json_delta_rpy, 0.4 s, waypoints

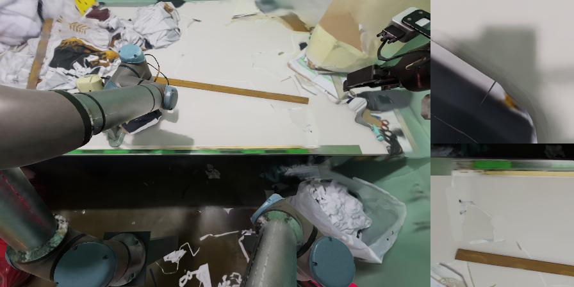R 378 -361 433, 47 0 -88, 0 100 1, 87. L 598 252 28, -1 0 -100, 63 -77 0, 10. Camera 77 -1 771, 42 -3 -91, -2 -100 2

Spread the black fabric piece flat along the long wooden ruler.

{"right": {"position": {"x": 0.3, "y": 0.9, "z": -0.3}, "rotation": {"roll": -0.2, "pitch": 0.0, "yaw": 0.0}, "grip": 1.00}, "left": {"position": {"x": -14.8, "y": -137.7, "z": 7.2}, "rotation": {"roll": -0.1, "pitch": -0.2, "yaw": -0.1}, "grip": 0.00}}
